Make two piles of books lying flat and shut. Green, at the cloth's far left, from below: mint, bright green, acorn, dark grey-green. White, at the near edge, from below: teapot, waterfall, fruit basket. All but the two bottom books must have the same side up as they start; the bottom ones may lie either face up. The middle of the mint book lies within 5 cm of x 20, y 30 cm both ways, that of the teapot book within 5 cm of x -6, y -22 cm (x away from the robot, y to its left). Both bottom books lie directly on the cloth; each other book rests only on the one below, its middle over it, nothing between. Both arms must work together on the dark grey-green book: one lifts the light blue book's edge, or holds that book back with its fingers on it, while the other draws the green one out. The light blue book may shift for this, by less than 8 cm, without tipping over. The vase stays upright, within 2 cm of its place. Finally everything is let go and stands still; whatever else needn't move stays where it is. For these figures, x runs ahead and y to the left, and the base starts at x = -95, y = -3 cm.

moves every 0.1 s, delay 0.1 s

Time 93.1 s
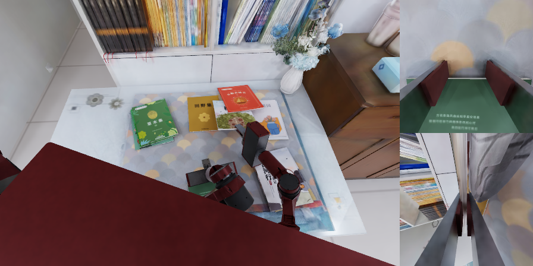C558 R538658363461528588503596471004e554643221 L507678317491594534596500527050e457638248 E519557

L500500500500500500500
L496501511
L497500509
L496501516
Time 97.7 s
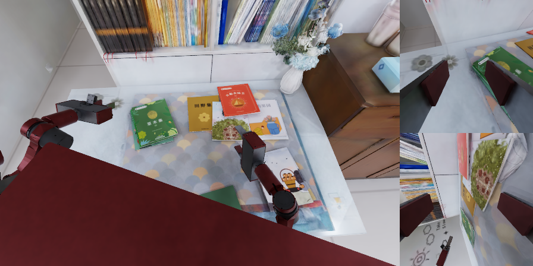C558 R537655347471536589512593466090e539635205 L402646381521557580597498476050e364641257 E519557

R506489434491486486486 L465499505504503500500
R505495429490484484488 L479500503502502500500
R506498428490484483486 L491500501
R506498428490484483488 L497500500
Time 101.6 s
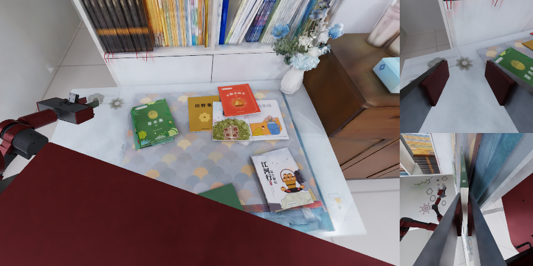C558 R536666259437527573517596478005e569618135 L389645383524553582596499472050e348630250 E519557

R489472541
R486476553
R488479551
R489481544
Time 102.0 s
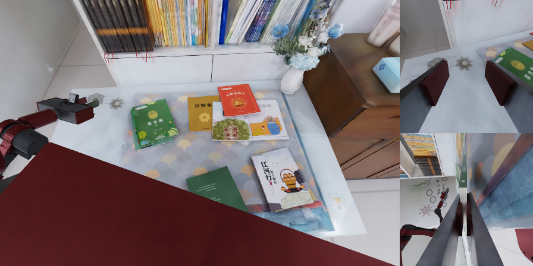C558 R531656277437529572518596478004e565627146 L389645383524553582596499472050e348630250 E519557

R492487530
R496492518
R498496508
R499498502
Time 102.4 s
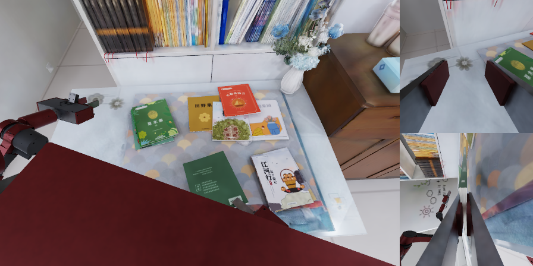C558 R528651288437528572518596479004e561633157 L389645383524553582596499472050e348630250 E519557

hold
hold
R496500505
R492500510
R482499521
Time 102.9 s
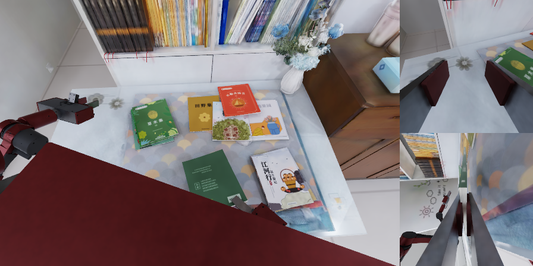C558 R527651289437528572518596478004e560634160 L389645383524553582596499472050e348630250 E519557

R473498532499500501497
R466498541499499502497
R460498548499499502497
R459498550499499502497
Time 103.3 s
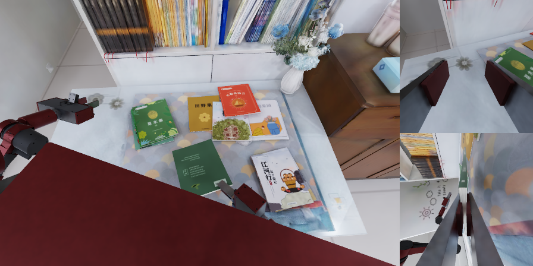C558 R515652303436529571517596477004e551637173 L389645383524553582596499472050e348630250 E519557

R459498550499499502497
R457496551
R457496551499499502497
R458496551
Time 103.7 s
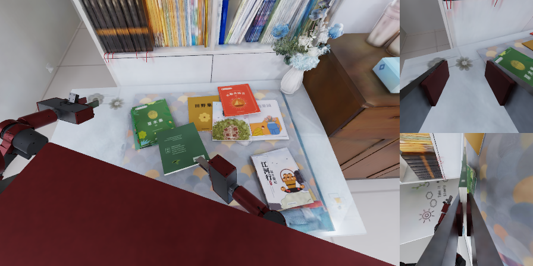C558 R497652325435528570515596475004e541636195 L389645383524553582596499472050e348630250 E519557

R458498549499499502497
R457495551499499503497
R458497550
R461499546499499501497
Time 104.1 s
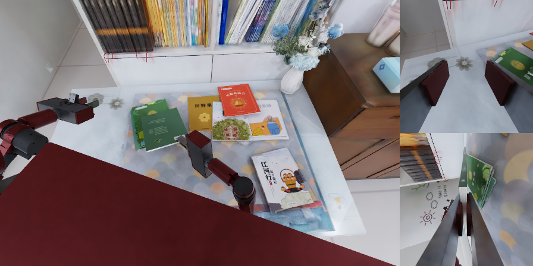C558 R479651346433528569512596474004e536633217 L389645383524553582596499472050e348630250 E519557

R463496545499499502497
R472500535498500501497
R480507523496500499497
R490508513496500499497
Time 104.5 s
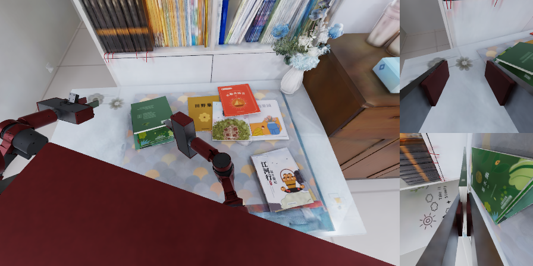C558 R465652363432529568511595471004e535627236 L389645383524553582596499472050e348630250 E519557

R496509506496500499497
R499507502498499498516
R500503501500499498516
R500504501501500497523
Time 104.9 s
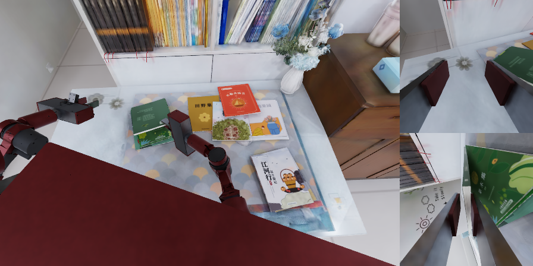C558 R463655365433533566513593467016e535625241 L389645383524553582596499472050e348630250 E519557

R500505500502499497518
R500507499503499496523
R501508500503499495518
R500507500503499496523
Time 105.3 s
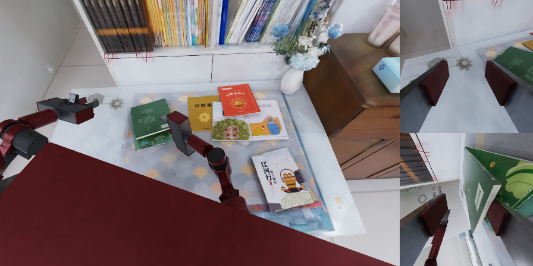C558 R463657365434534567518594470053e536625241 L389645383524553582596499472050e348630250 E519557

R500507500503499496518
R500505500502499496522
R500504500501499497518
R500503500
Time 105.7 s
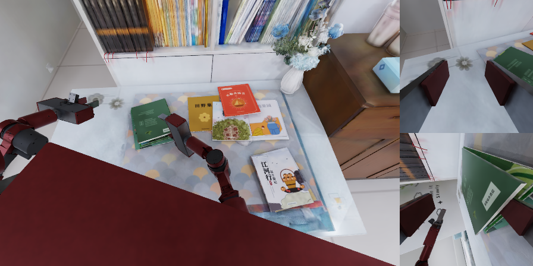C558 R463660365435535567523594473090e537626242 L389645383524553582596499472050e348630250 E519557

hold
hold
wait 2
R505499495
R511499490
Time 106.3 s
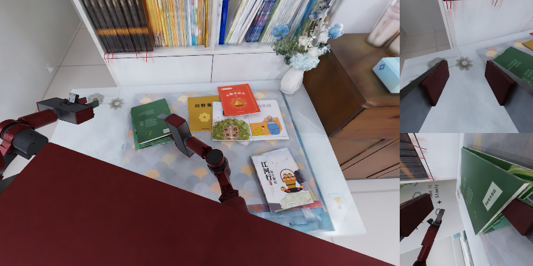C558 R464660365435536567524593474092e537626241 L389645383524553582596499472050e348630250 E519557

R517496483
R522493477
R520478476
R517465477
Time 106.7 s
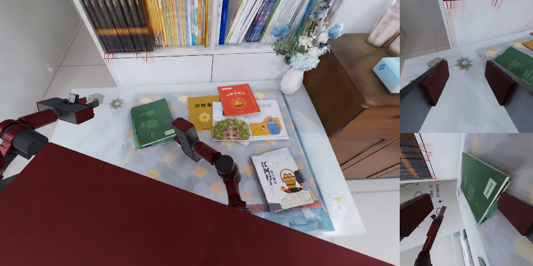C558 R472656358435536567524593474092e535629231 L389645383524553582596499472050e348630250 E519557

R517466469500503500500
R516473462500505500500
R511484470500504500500
R507492482
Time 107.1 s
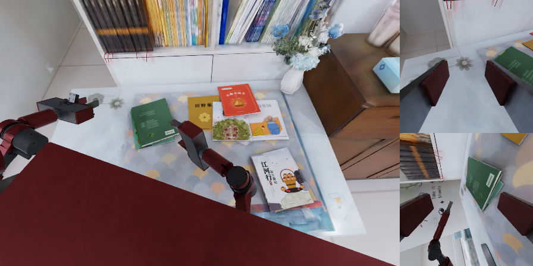C558 R479644345438536570524593473092e529627216 L389645383524553582596499472050e348630250 E519557

R503496491
R500499497
hold
hold
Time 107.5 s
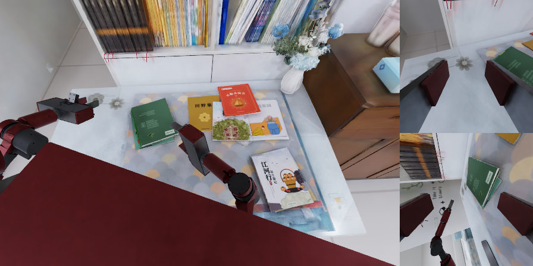C558 R480642342439535571523594473092e527626212 L389645383524553582596499472050e348630250 E519557

hold
hold
hold
hold
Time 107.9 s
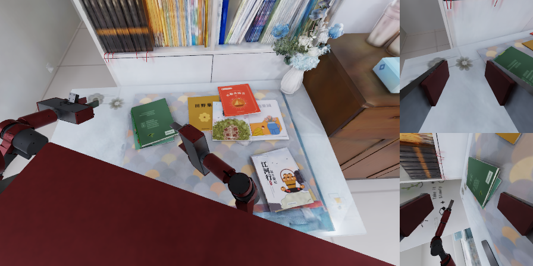C558 R480642342439535570523594473092e527626212 L389645383524553582596499472050e348630250 E519557

hold
hold
hold
hold
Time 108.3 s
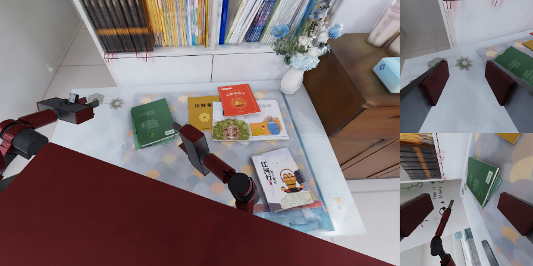C558 R480642342439535570523594473092e527626212 L389645383524553582596499472050e348630250 E519557

hold
hold
hold
hold
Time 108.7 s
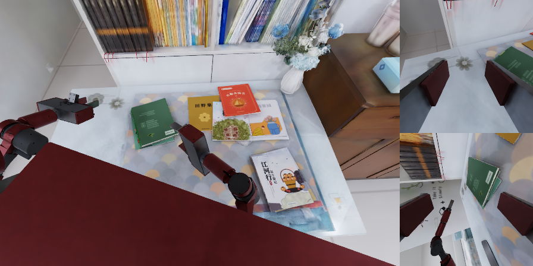C558 R480642342439535570523594473092e527626212 L389645383524553582596499472050e348630250 E519557

done
